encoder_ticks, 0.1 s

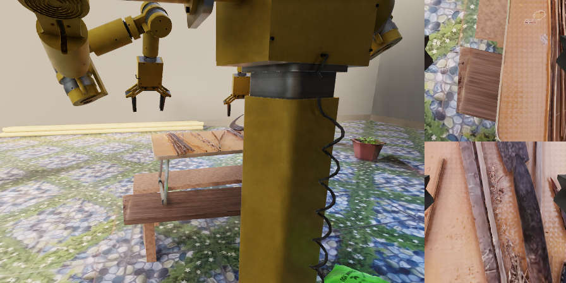R joints -33 69 60 -85 21 118 59, 568 -310 95, 33 -18 -92, -43 -90 2, 91. L joints 19 79 -21 -110 -39 114 -84, 502 182 159, 56 -8 -82, -15 -99 -1, 91. Camera -460 447 272, 84 -49 -24, -50 -86 0
1669,2834,2728,1083,2282,3390,2719,91,2270,2945,1813,802,1602,3346,1093,91

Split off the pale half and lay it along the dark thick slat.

1693,2920,2699,1182,2188,3340,2766,91,2280,3015,1889,877,1703,3273,1088,91
